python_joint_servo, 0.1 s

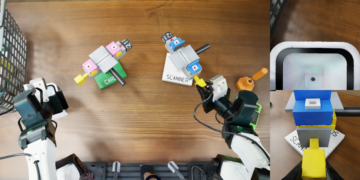R joints -11 68 12 25 -37 -20, 301 -208 101, 79 46 -42, 50 -87 0, 24. L joints 25 53 27 -20 5 4, 259 355 116, 67 21 -71, 30 -95 0, 87. Camera 30 32 906, 30 1 -95, 0 -100 -1
right.servo_j([-0.199, 1.181, 0.207, 0.433, -0.646, -0.344])
right.gripper.move(0.024)
left.servo_j([0.442, 0.927, 0.471, -0.347, 0.093, 0.078])
left.gripper.move(0.087)

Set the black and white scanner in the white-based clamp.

right.servo_j([-0.348, 1.360, 0.366, 0.279, -0.909, -0.618])
right.gripper.move(0.020)
left.servo_j([0.434, 0.929, 0.475, -0.347, 0.091, 0.070])
left.gripper.move(0.070)
